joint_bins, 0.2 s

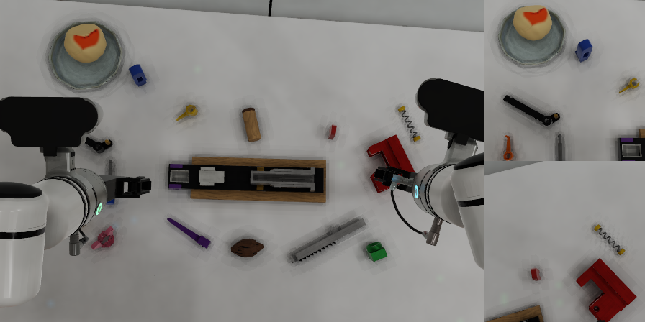R joints 92 71 -15 109 63 -37 -57, 310 -194 103, 22 -5 -97, -24 -97 0, 62. L joints -50 -70 -26 -122 -43 69 83, 290 192 114, 24 -1 -97, -1 -100 0, 62. Camera 159 19 910, 21 1 -98, 5 -100 0

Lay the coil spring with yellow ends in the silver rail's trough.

130 138 131 106 158 125 128 255 128 128 128 128 128 128 128 255
